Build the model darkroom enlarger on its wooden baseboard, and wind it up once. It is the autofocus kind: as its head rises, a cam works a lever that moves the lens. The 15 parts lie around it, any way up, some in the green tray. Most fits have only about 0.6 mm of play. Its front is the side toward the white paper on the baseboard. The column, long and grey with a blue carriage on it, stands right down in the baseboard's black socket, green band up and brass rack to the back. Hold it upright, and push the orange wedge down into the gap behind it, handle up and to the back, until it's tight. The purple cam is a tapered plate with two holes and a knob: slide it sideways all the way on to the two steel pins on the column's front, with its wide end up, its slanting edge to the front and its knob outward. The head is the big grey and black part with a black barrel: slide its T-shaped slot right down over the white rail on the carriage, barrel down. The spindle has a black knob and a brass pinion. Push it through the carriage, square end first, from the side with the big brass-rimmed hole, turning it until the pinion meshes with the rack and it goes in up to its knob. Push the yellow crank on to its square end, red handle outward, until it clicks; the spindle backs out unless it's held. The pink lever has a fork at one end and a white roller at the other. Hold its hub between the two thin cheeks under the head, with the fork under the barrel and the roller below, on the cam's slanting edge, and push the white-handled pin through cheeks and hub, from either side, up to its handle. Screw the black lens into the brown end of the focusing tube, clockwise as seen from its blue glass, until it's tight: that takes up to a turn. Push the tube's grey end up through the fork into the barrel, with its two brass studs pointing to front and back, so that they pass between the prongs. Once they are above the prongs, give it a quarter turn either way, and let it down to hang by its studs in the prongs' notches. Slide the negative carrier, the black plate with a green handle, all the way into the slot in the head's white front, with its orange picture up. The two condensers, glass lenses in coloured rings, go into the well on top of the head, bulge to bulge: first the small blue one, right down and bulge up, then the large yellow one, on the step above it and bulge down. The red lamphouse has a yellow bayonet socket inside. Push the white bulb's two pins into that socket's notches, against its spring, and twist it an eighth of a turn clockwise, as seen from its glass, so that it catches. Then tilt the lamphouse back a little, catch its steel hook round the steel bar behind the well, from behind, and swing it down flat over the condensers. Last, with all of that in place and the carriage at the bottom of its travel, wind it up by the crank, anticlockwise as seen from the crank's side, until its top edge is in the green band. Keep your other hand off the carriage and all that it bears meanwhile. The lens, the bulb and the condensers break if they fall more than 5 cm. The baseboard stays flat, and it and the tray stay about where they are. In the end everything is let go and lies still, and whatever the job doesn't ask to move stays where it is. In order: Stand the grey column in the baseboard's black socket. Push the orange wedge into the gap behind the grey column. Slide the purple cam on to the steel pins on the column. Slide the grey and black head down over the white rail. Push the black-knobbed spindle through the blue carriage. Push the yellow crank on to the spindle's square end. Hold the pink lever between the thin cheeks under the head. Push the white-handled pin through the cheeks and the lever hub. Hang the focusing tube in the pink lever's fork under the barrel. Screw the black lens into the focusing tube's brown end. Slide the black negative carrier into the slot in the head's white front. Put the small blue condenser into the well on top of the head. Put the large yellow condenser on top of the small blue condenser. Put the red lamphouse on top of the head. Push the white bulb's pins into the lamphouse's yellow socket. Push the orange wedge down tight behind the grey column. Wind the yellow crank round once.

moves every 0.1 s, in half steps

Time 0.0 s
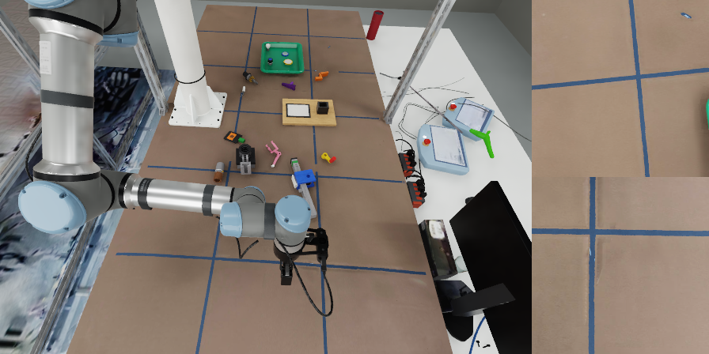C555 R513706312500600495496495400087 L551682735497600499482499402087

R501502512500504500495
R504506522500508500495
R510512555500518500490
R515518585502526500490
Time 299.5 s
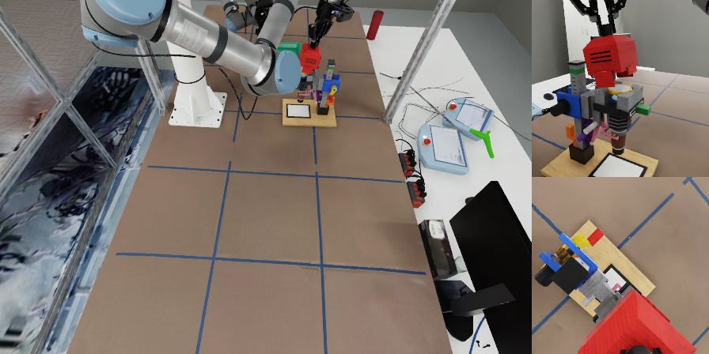C555 R550657527481598496429484431023 L512684582540534415410501457037

R500504496
R500504496
R500504496
hold
hold
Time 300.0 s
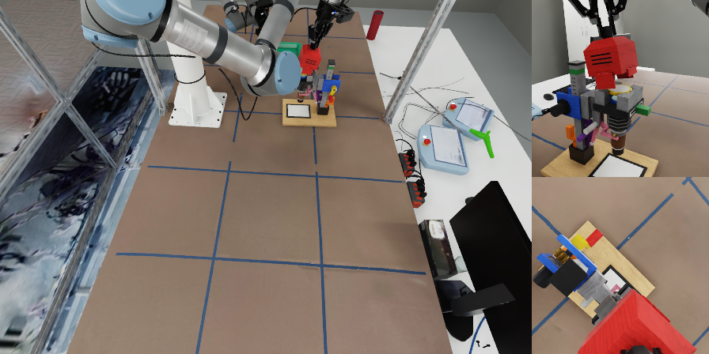C555 R550657526481598496429484432023 L512684582540534415410501457037

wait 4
R498500502
R498502502
R498504502
R500512502
R500518502
R502524500
R502528500
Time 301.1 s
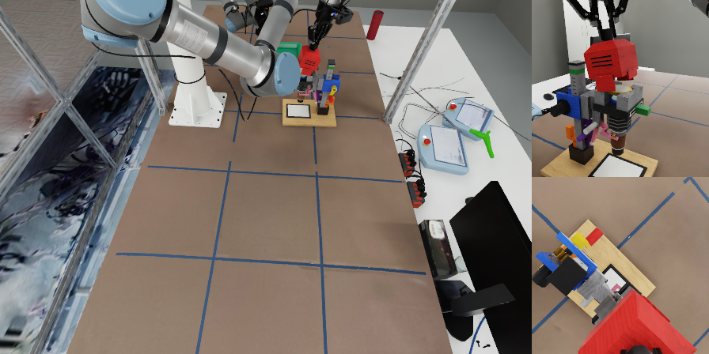C555 R550659527481598496429484432023 L512684582540534415410501457037

R502530500
R502530500
R500526500
R500522500
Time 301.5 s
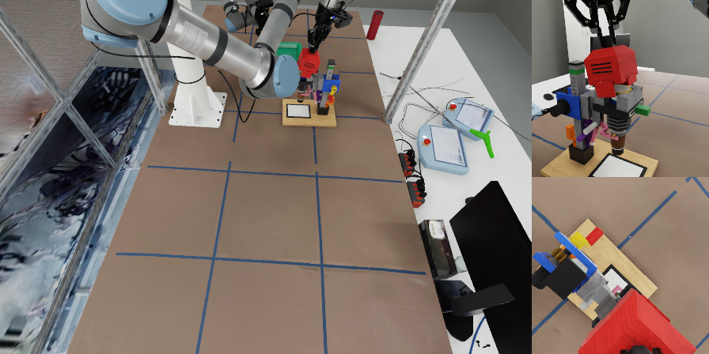C555 R550662527481598496429484432023 L512684582540534415410501457037

R500516500
R498510498
R496506498
R492504499
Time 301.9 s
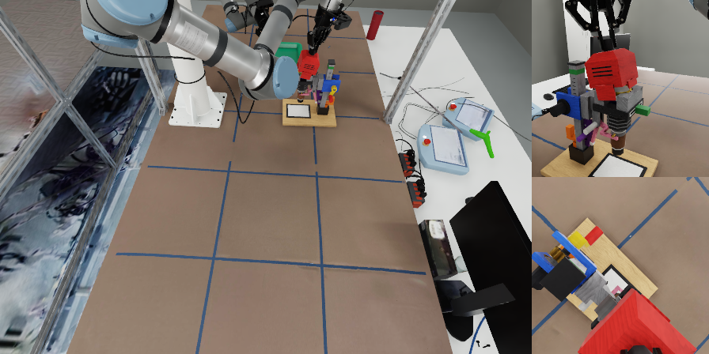C555 R549664527481598496429484432023 L512684582540534415410501457037

R488502499
R486502500
R486502500
R488502501
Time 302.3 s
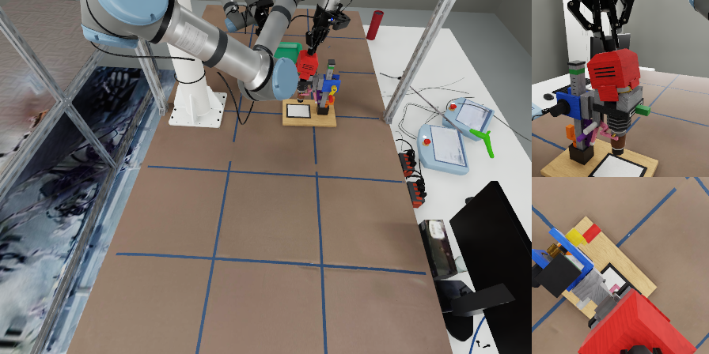C555 R548664527481598496429484432023 L512684582540534415410501457037

R492500501
R496500500
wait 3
R498502500498500498490
R496502500
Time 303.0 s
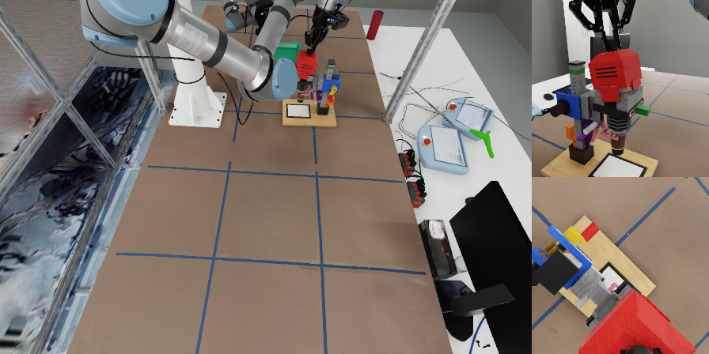C555 R547664527482598496429484432023 L512684582540534415410501457037

R494504501499500492490
R490504501498500486490
R488506501498500482490
R486506502500500478490
